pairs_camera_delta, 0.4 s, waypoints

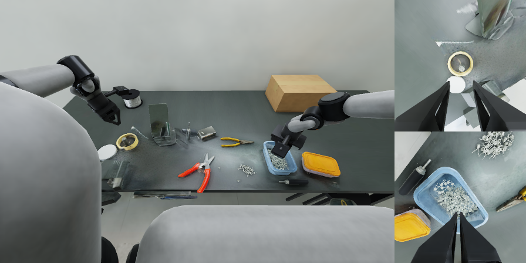R 329 75 599, 1 69 73, -76 -47 46, 5. L -336 -46 612, 12 58 80, 76 47 -45, 41. Base. Camera 561, -1 -69 -72

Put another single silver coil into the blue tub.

R: position x=+1 y=+9 z=+16 rotation rx=+0.1 ry=-1.3 rz=-0.9 grip=-3 | L: position x=+0 y=+0 z=+0 grip=+1 | base forward=+0 left=+0 turn_left=+0.0
